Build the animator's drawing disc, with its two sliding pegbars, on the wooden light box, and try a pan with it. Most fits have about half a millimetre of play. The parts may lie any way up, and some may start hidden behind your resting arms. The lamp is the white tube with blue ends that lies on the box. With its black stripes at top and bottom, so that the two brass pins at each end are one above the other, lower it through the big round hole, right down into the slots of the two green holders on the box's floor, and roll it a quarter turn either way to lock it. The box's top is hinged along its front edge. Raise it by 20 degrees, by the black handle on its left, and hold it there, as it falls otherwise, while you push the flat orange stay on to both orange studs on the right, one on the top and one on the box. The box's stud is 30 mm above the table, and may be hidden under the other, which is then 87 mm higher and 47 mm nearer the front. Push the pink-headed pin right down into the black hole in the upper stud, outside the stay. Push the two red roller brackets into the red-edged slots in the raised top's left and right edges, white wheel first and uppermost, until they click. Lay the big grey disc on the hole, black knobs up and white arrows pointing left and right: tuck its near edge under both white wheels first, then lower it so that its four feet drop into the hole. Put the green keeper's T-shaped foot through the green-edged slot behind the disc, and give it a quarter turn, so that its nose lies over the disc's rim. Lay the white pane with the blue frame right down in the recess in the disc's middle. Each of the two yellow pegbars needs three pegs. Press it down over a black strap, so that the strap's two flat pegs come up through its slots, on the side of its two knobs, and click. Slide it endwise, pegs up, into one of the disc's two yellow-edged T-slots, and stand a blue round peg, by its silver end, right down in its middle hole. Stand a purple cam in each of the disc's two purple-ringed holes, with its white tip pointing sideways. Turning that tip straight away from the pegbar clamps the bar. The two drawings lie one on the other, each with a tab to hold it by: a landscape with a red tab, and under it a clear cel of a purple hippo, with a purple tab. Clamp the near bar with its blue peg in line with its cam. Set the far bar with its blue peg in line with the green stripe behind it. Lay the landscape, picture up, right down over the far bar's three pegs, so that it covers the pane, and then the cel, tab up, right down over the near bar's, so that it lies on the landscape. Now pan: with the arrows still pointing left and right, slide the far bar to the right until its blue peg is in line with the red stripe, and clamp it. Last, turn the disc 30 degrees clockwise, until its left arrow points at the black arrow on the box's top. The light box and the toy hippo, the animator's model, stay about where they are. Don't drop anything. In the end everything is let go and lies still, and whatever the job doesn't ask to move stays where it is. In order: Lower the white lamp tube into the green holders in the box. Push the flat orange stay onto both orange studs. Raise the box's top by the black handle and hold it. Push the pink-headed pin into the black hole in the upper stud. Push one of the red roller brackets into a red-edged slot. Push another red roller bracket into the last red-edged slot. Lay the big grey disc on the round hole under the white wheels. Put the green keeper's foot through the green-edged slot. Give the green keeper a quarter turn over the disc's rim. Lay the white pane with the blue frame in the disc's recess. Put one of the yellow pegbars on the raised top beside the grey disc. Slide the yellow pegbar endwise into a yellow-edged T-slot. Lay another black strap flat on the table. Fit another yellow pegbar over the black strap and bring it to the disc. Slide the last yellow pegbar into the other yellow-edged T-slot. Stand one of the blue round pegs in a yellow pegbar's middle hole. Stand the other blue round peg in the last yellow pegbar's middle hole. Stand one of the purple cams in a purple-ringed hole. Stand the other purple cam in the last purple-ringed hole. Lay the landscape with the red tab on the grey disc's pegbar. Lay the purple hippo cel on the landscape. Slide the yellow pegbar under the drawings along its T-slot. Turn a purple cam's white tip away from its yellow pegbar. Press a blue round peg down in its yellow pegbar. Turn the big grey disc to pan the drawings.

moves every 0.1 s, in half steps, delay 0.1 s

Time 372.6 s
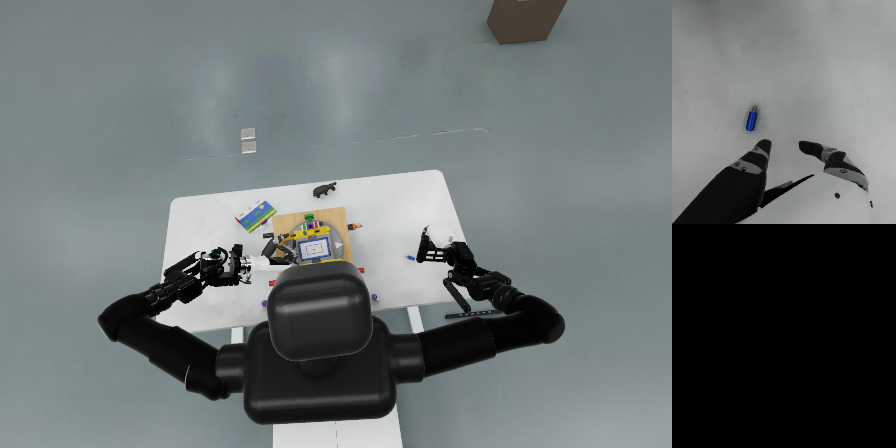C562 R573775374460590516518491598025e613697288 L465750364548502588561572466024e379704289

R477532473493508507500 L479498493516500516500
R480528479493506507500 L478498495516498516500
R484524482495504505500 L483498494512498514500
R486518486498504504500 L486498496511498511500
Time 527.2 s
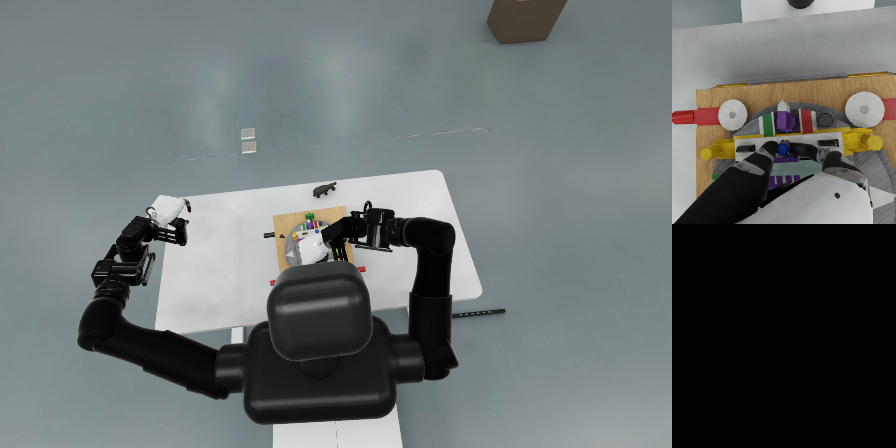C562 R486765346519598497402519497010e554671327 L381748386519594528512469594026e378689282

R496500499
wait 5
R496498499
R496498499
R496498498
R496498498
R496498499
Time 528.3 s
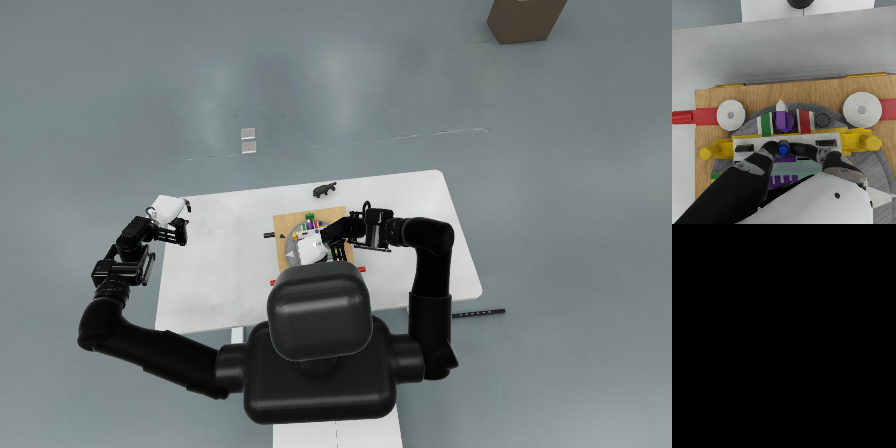C562 R486765346519598496402519497009e553671327 L381748386519594528512469594026e378689282

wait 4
R500498500500500500520
R500498500500500500520
R500500500500500500511
hold
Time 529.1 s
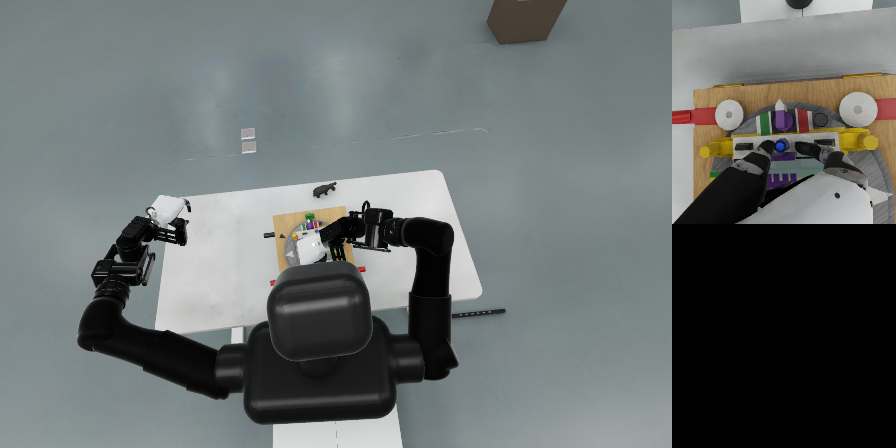C562 R485764346519598496402519497019e553671327 L381748386519594528512469594026e378689282

hold
hold
R501496494
R501492490
R500484484
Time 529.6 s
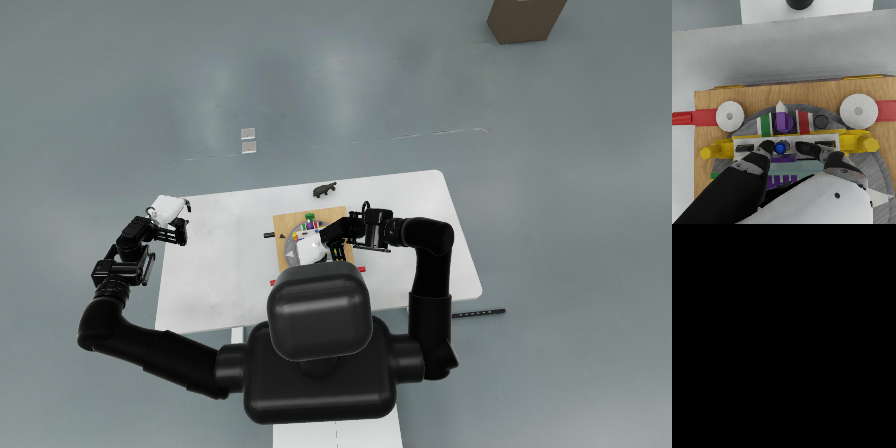C562 R485764345519598496402519497019e553670327 L381748386519594528512469594027e378689282

R501480480
R493476475497500506500
R489474472497498510500
R479482477492494517506
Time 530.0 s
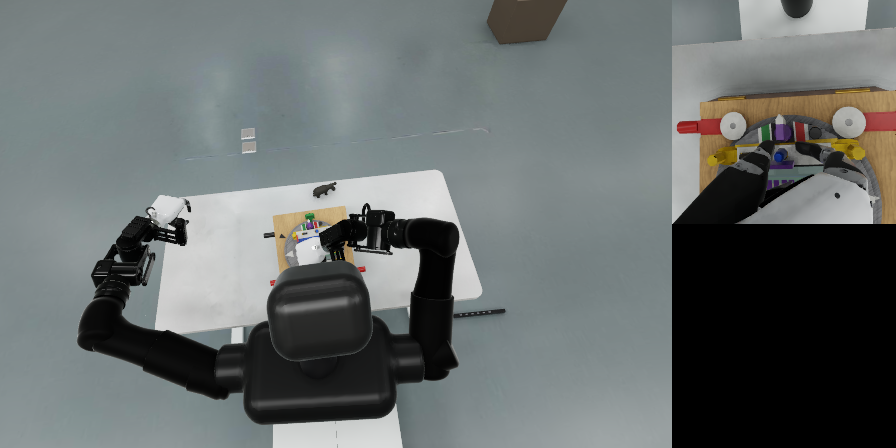C562 R485760341517598495401517496019e555668326 L381748386519594528512469594027e378689282

R472490482489492525506
R485500492492496517505e520530515
R489508494492496513500
R485510494492496513500
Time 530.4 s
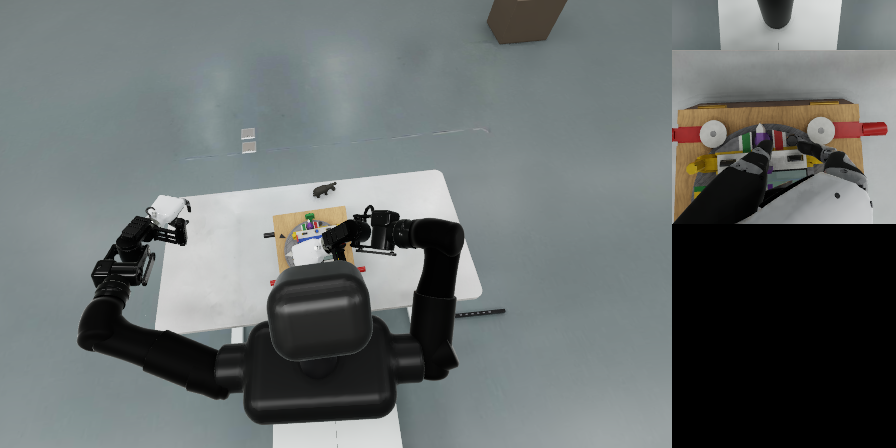C562 R480758337504599490400503491023e559671327 L381748386519594528512469594027e378689282

R489510494493496509500
R494512497496498503500
R498514504
R498514504
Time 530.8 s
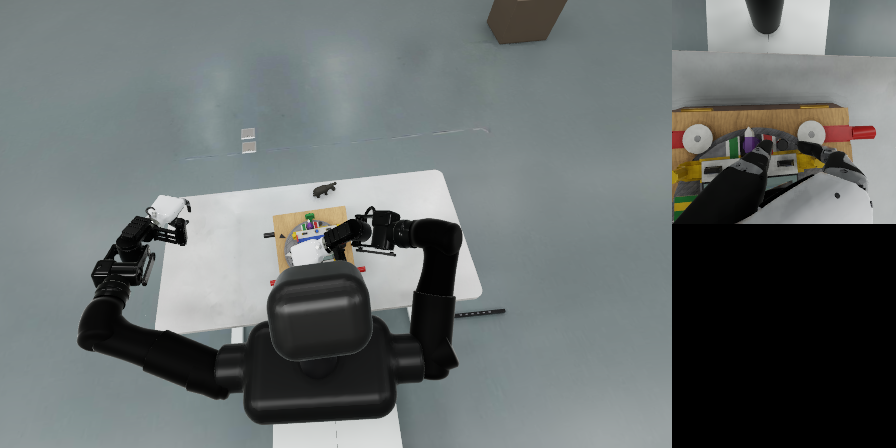C562 R478760337499599486401497489023e559676329 L381748386519594528512469594027e378689282

R500512502
R500512502
R499512504
R500510502
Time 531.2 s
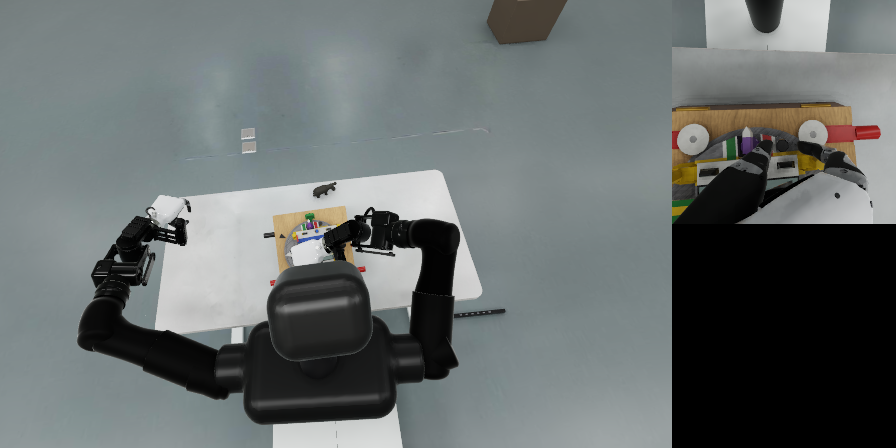C562 R478762338499599486401497489023e559677330 L381748386519594528512469594027e378689282

R500506500
hold
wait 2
R500506502
R500510502
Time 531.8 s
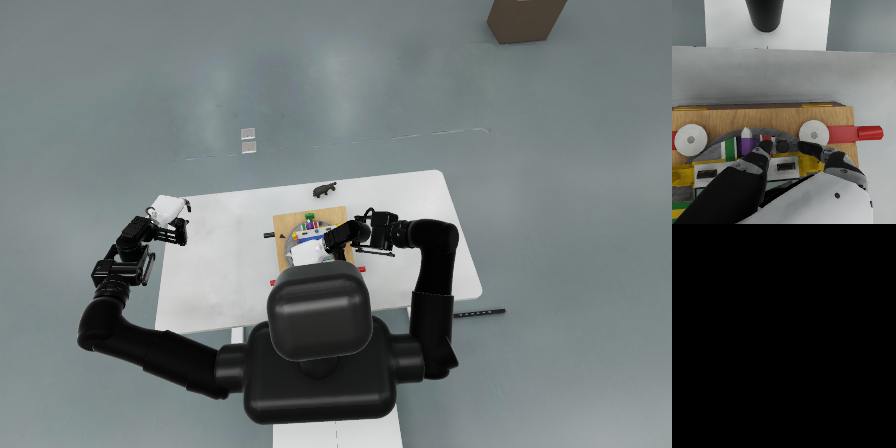C562 R478763338499599486401497489023e558678330 L381748386519594528512469594027e378689282

R500508502
R500508502
R500510502
R500508502
